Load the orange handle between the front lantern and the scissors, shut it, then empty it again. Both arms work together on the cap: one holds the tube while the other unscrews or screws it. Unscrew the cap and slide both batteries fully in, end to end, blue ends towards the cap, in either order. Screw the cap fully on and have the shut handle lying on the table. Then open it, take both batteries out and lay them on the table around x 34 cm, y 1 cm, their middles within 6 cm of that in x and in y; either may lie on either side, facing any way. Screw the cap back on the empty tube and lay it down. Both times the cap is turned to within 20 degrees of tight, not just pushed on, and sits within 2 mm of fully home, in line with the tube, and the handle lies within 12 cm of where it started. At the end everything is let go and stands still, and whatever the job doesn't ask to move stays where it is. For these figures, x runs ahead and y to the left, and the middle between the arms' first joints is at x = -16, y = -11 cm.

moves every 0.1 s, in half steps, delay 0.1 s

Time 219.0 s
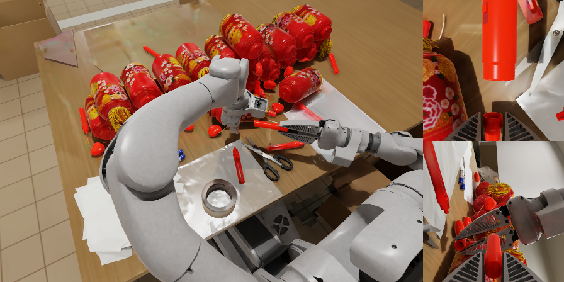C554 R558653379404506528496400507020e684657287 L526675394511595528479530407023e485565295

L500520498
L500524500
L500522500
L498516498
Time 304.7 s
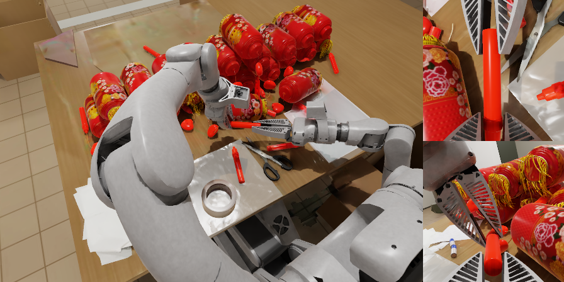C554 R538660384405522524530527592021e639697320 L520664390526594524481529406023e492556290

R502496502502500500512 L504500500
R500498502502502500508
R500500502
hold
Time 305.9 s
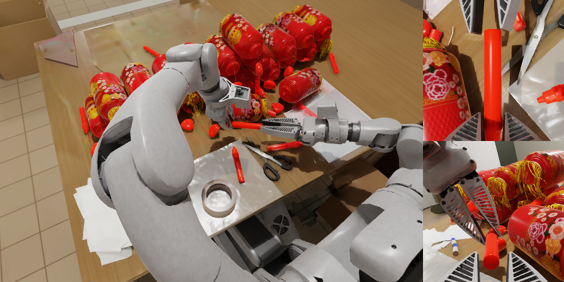C554 R546658383406522525531526591031e651693315 L521664389527593523480529406023e493556290

R519494490506498498500e565466458 L512518505501498508490
R522500494508500495500 L519522506503496510490
R517498491510498495500 L519522506503496510490
R517496493510498497500e543470462 L519520506503498510490
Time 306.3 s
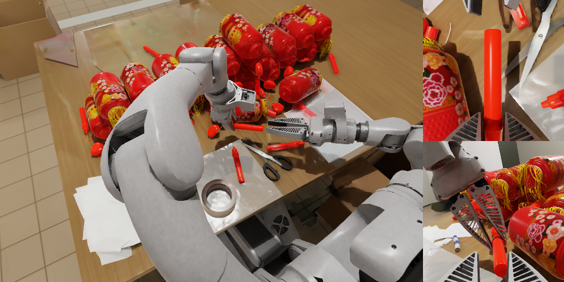C554 R551656381406522525529521593031e661687309 L523668391521594525480529406023e497555291

R512496495e543468464 L510512505501498506490
R514500495504500498500 L508514505501498506490
R516494495508500497500 L507520509503496508490
R516490495510500495500 L511526507503496508490
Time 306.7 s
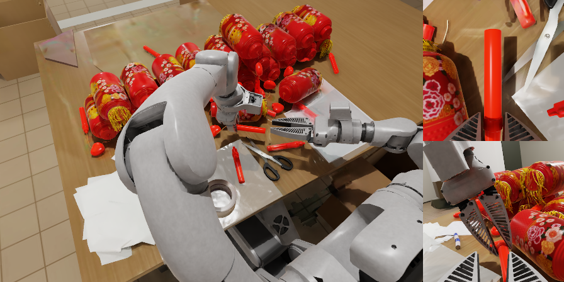C554 R553655380406521525529516594031e666684305 L525671392517595526480529406023e501555293

R516488495510500497500e521482486 L509526507503496510490
R515488493510498497500e521482482 L509526507503498510490
R512496497 L506516503501498506490
R510490497506500498500 L502510502
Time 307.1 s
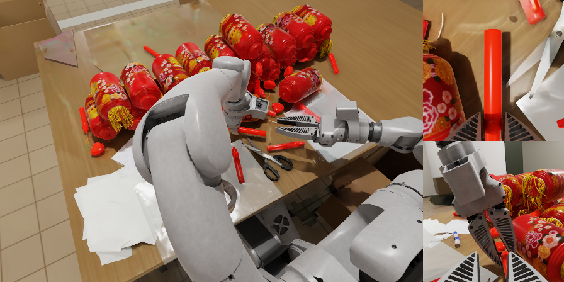C554 R556652379406522526528509595031e669681302 L527676393511595528480529407023e505555295

R514480497510498497500 L500510504
R513476493512498497500 L501510506
R512478497512498495500 L501510506
R506490498508498497500e516484495 L499508506
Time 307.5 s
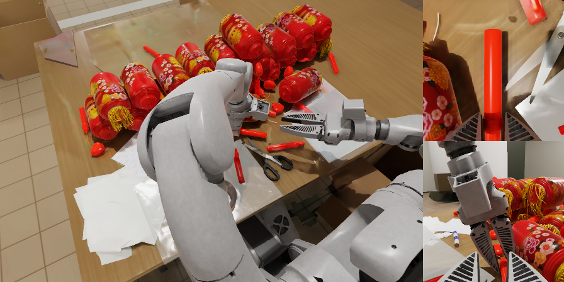C554 R559649378406522526527502596031e670680302 L528678394510596527480529406023e506555296

R500496498e511488489 L498506504
L496504504
L496502504
L496500504502500500514
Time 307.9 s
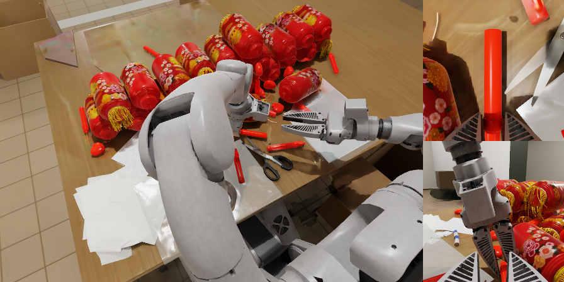C554 R559648378406522526526499596031e672678302 L528679394511596527480529406023e506556297

L496500504502500500507
L496500500500500500506
L496500500
L496500500
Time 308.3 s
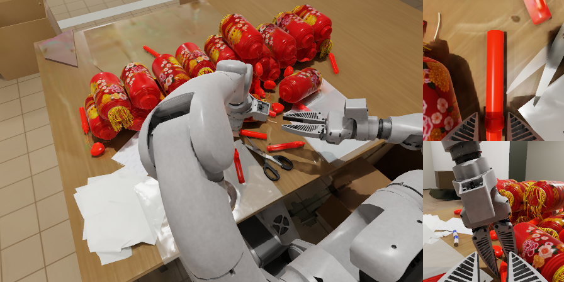C554 R559648378406522526527499596031e672678302 L528679394511595528480529406029e506556297

hold
L498490498
L498480494
L497472492
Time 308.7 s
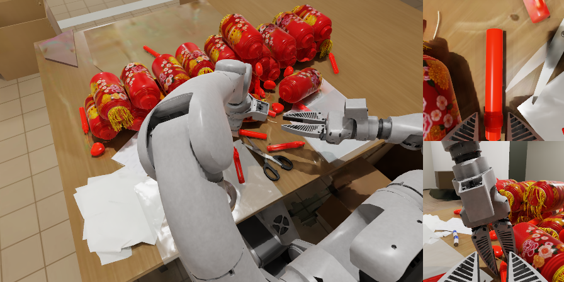C554 R559648378406522526527499596031e672678302 L527678394511596528480529406029e506556296

L499470490
Re509490493 L501470490
Re509488491 L503468492
L505468492
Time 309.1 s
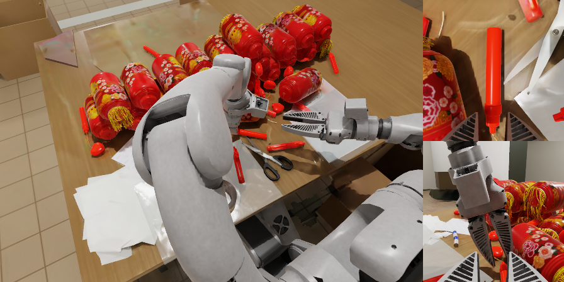C554 R559647378406522526527499596031e673677301 L526673393510596528480529406029e506554293

L505470492
L505474494
L505478492500500500521
L505478492500500500521
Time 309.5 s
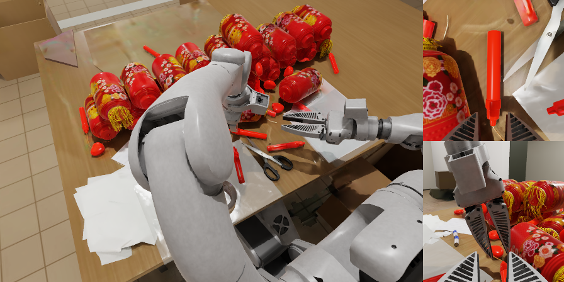C554 R559648378406522526527500596031e673677301 L525668391510596528480529406033e505552290

L505478494500500498512e491494487
Re509488491 L505480494e489496489
Re509488491 L500486496
L500488496
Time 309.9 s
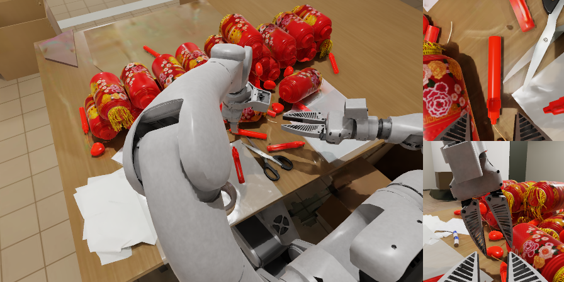C554 R559648378406522526527500596031e674676300 L526665390511595528480529406049e505551288

L500486496
L500484498
L502486498
L502488498
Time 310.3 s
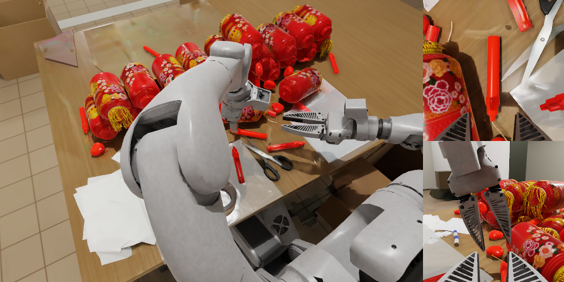C554 R559648378406522526527500596031e674675300 L525663389511596527481529406049e504550287

L502488498
Re509488493 L504488498
Re509488491 L504488498
L504490498
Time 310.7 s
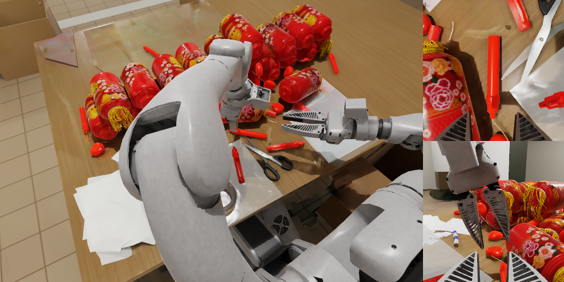C554 R559647378406522526527500596031e675674299 L525661389510596528481529406049e504549286

L504490498
L506488498
L506488498
L506488498
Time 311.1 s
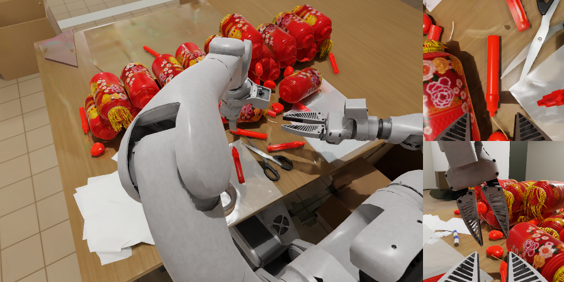C554 R559648378406522526527500596031e676674299 L524660388510596528481529406049e504549286

L506488498
L506488499
Re509488493 L508490499
Re509488493 L508492499
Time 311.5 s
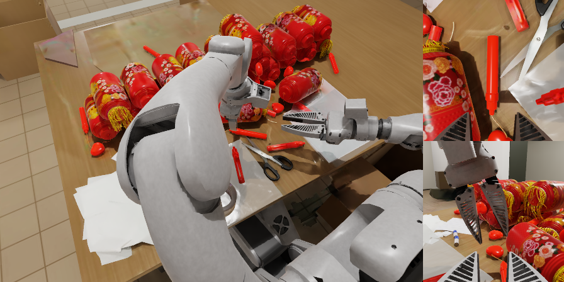C554 R559647378406522526527500596031e676673299 L524659388510596528481529406049e504549285

L508494499
L508496499
L508496499
L508496499
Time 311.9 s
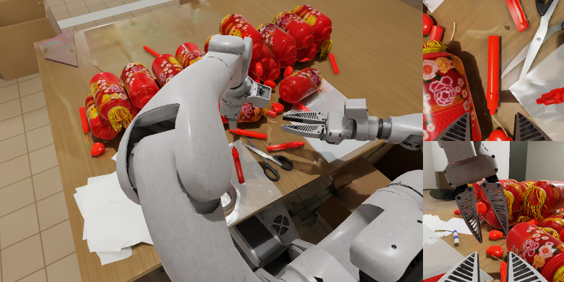C554 R559648378406522526527500596031e677672298 L524658388510596528481529406049e504549285

L504498500
hold
hold
hold
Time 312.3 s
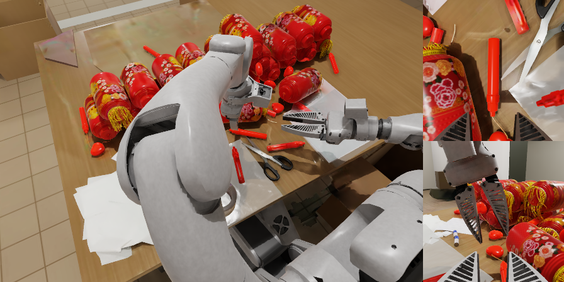C554 R559648378406522526527500596031e677672298 L525658388510596528480529406049e504549285

hold
hold
hold
hold
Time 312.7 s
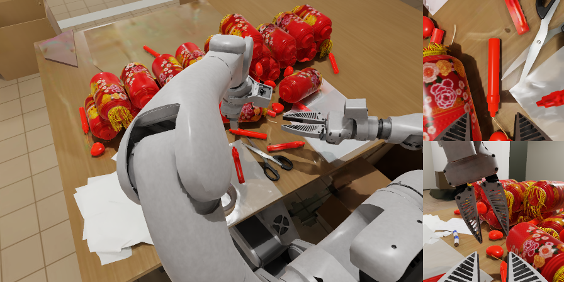C554 R559648378406522526527500596031e677672298 L525658388510596528480529406049e504549285

hold
hold
hold
hold
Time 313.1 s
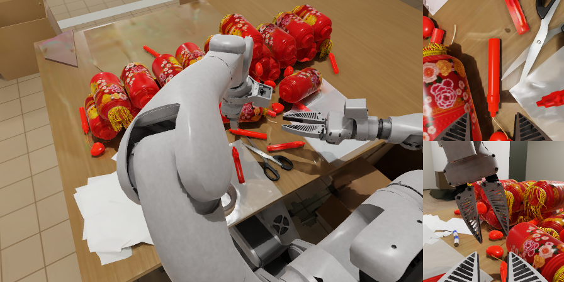C554 R559648378406522526527500596031e677672298 L525658388510596528480529406049e504549285

done
